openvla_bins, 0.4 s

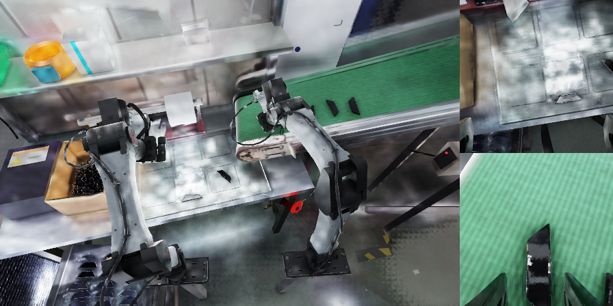R 145 -123 923, -3 -5 100, 87 -49 0, 43. L -244 1 735, -2 11 99, 100 -8 3, 98. Camera 917, -2 -55 -83

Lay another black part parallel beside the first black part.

132 135 139 127 129 129 112 128 128 128 128 128 128 255
